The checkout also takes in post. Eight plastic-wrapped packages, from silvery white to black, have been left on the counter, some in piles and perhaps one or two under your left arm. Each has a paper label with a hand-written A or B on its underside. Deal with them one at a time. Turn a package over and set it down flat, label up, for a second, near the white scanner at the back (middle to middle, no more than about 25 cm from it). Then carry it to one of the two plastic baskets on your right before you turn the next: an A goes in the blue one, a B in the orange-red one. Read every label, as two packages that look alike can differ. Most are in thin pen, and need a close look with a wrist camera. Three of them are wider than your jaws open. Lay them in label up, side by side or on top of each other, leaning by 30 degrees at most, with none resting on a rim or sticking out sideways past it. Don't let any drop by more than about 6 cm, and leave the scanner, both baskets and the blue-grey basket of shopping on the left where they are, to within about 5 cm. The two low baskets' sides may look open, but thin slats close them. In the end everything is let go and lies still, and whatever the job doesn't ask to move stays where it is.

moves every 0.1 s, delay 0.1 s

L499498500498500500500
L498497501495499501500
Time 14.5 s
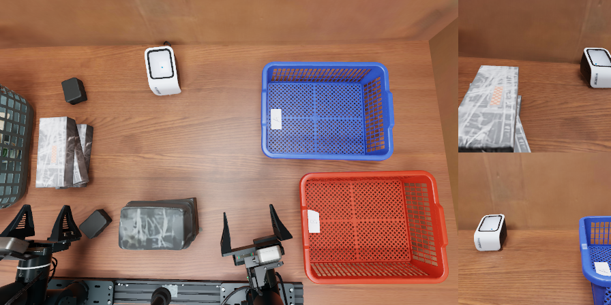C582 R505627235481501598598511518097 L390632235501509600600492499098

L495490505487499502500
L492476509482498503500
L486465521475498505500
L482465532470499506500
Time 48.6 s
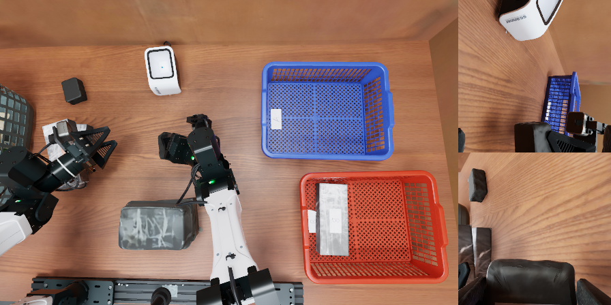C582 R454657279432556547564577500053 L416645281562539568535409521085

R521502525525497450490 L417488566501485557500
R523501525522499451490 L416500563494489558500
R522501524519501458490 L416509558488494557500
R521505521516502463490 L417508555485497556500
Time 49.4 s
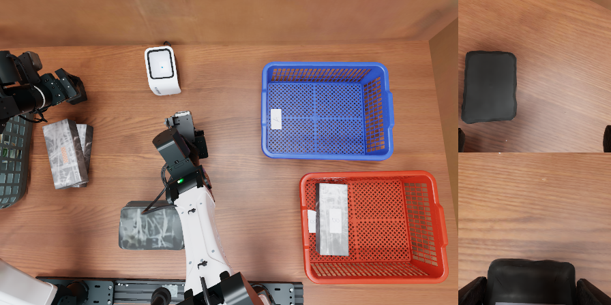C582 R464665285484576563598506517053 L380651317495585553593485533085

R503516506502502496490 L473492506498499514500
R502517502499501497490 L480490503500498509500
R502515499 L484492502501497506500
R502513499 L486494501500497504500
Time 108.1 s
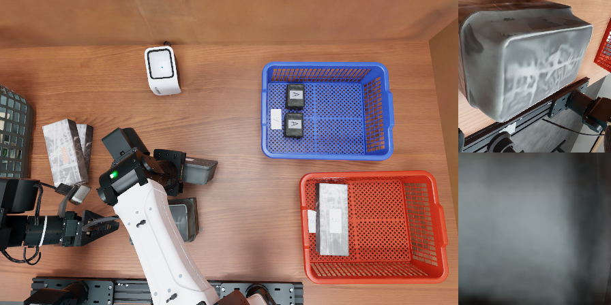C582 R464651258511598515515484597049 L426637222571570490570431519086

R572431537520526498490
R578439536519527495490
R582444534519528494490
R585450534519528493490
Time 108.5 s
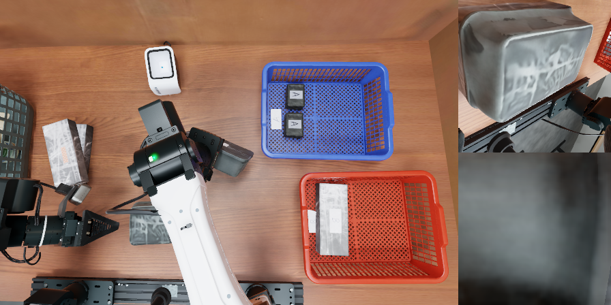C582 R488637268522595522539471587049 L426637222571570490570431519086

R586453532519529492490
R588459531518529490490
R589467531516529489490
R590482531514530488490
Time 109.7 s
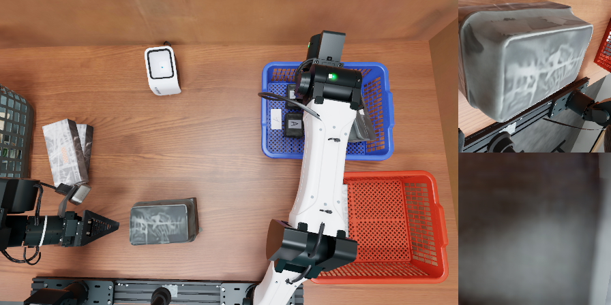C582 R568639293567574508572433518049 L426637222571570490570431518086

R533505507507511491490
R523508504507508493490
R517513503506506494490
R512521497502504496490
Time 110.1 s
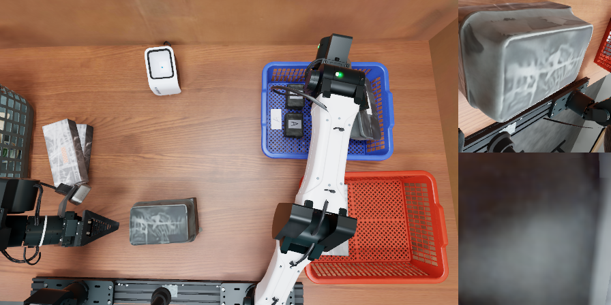C582 R576647297571570505570429508049 L426637222571570490570431519086

R510524494501503497490
R510517495501503497490
R510508494501503497490
R512499497503503496490
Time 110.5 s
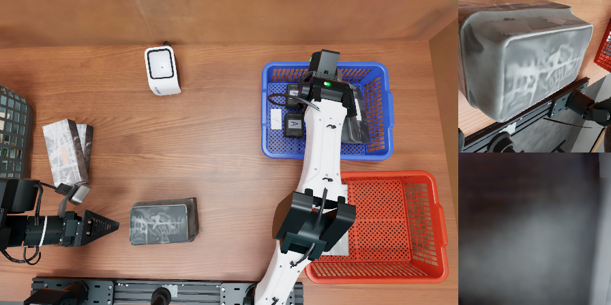C582 R576659296572570503569428507049 L426637222571570490570431519086

R511500496501502497490
R511500494500502499540
R512501495500501501540
R514501496500501501540
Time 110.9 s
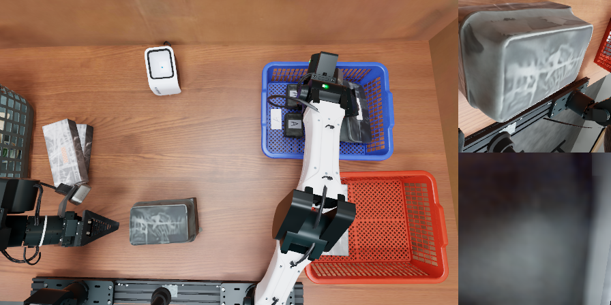C582 R578660296574567504567426505072 L426637222571570490570431518086

R516499498500501500510
R514499498500500500505
R512500500
R506501499
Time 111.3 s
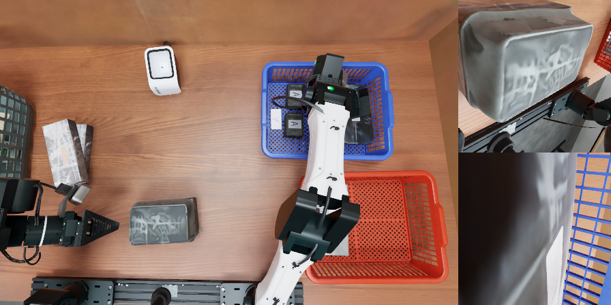C582 R580661296574567503567426504096 L426637222571570490570431518086

R500501497
R492501497
R486500497
R483496498
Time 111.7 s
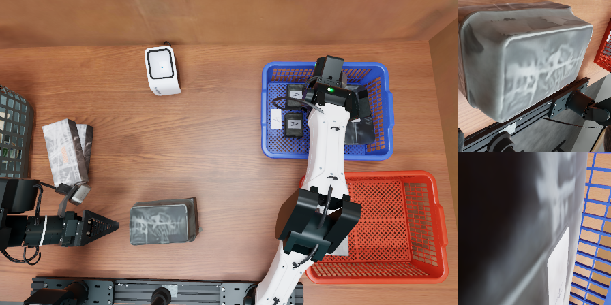C582 R580663295574568502567426505096 L426637222571570490570431518086

R479492500
R481491500
R483491500
R486491500502499502500
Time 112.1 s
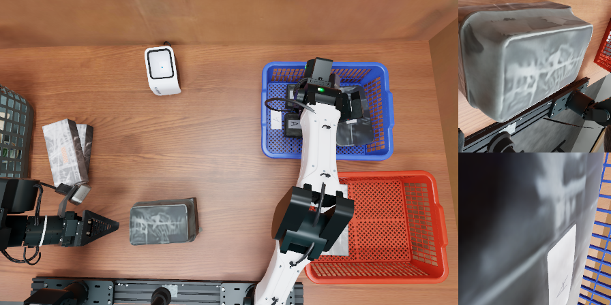C582 R577663294575566501565425505096 L426637222571570490570431518086

R489491500502499503500
R490491501502499503500
R490491501502499503500
R490491502502498504500
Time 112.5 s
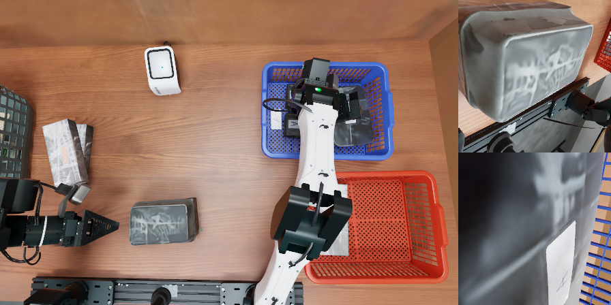C582 R576663294576565501565424504096 L426637222571570490570431518086

R490491502502498503500
R492491502502498503500
R496491502
R500491502
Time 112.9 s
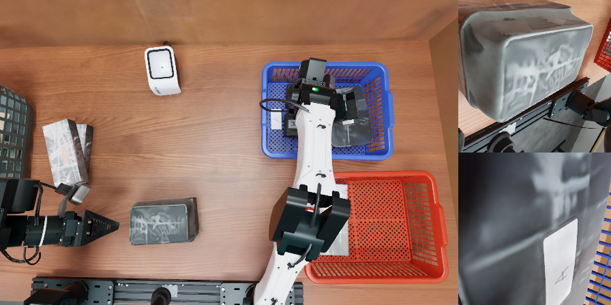C582 R573664294573568502568427506096 L426637222571570490570431518086

R503491501
R504491500
R504493500
R504495500
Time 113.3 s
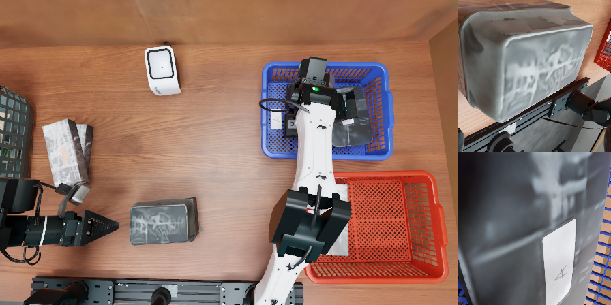C582 R572662295573569503569427505096 L426637222571570490570431518086

R504497500
R504499499
R504499499
R503499499
R502499500
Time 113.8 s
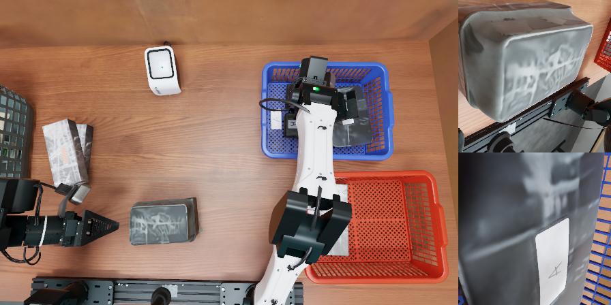C582 R573662295573568503568427505096 L426637222571570490570431518086

hold
hold
hold
hold
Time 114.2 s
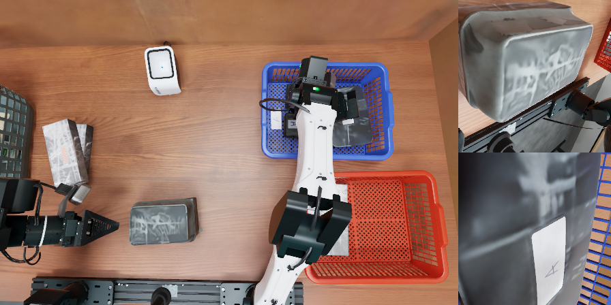C582 R573661295574568503568426505096 L426637222571570490570431518086

R500494501
R499488500
R498472501
R498456504
R498444507505501499500
R497442506505501500500
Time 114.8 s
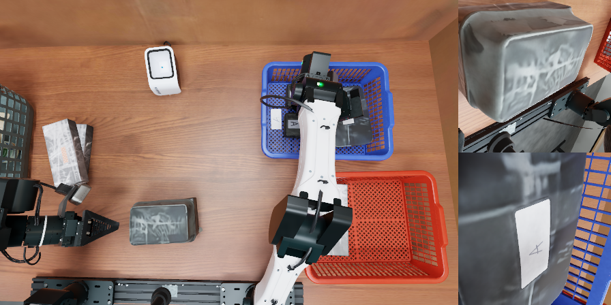C582 R573655293573568500568427508096 L426637222571570490570431518086

R490453501505501504485
R482470496504501507485
R462493481501502517493
R445498472501503525500
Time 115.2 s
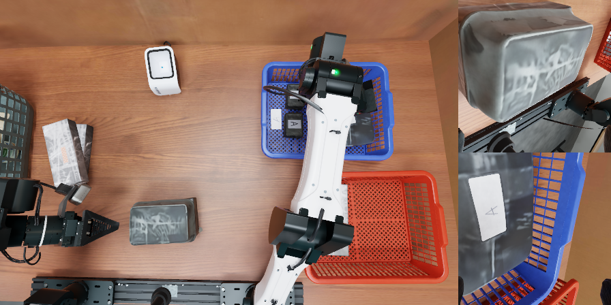C582 R571640290571570498570429508082 L426637222571570490570431518086

R429498462501504532500
R421501456501506536500
R417507452499507540500
R414511450497507542500
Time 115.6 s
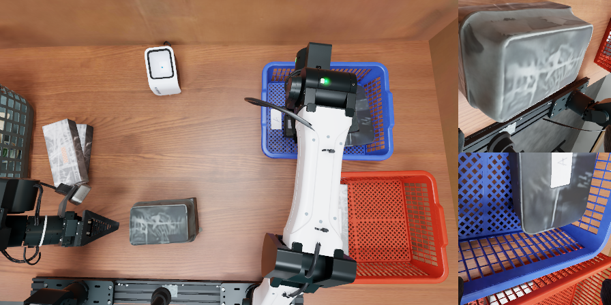C582 R552637277550586496586450508082 L426637222571570490570431518086

R412511449496507543500
R410510447495507543500
R408507446494507544500
R408505446493507544500
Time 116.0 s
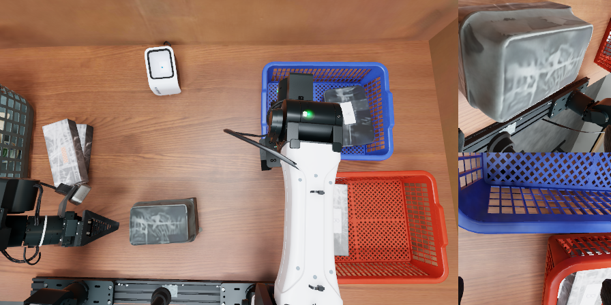C582 R529638260515598491599485505082 L426637222571570490570431518086

R408503447493507545500
R408501448492507545500
R408498447491507545500
R408495447491507545500
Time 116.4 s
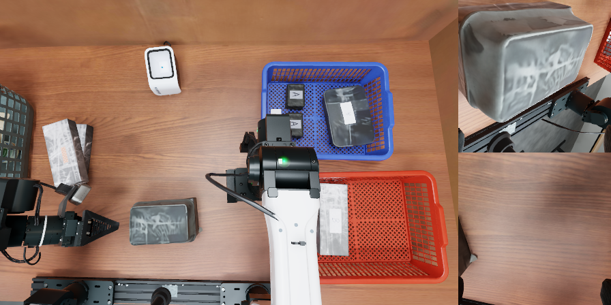C582 R504640243477596487597524501082 L426637222571570490570431518086

R415493451490507542500
R422490454489507539500
R441489467489507531500
R457489475489506524500
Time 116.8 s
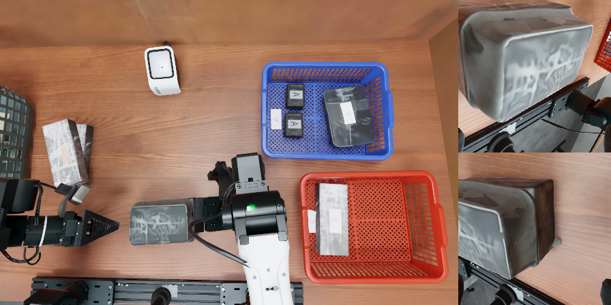C582 R480641229445582487583556499082 L426637222571570490570431518086

R473491486491505516500
R482493491492503511500
R487494495493502508500
R489496496494501507500
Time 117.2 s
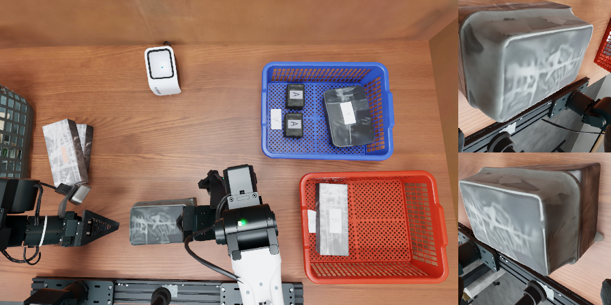C582 R474639225435575487576565494082 L426637222571570490570431518086

R490497496494501506500
R491497496494501506500
R493498496495501505500
R495500497496500503500
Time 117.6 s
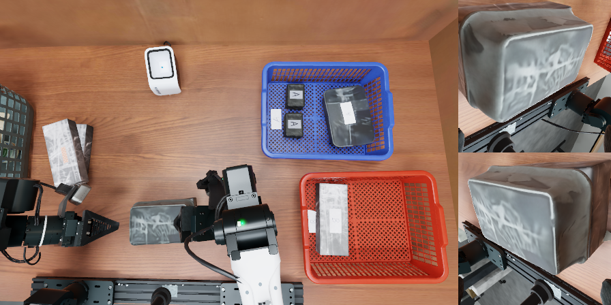C582 R472638225432572486573568492082 L426637222571570490570431518086

R497502498496500502500
R499503499
R500502500
R501501500
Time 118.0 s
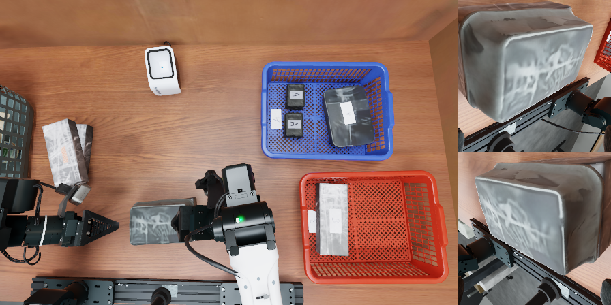C582 R471638225430569484571570490082 L426637222571570490570431518086

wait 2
R500506501495500499500 L500505501495500500500
R499511502491500498500 L501510501490500499500
R497521505481500498500 L502521503480501498500
R495526508474500498500 L503527505472501497500
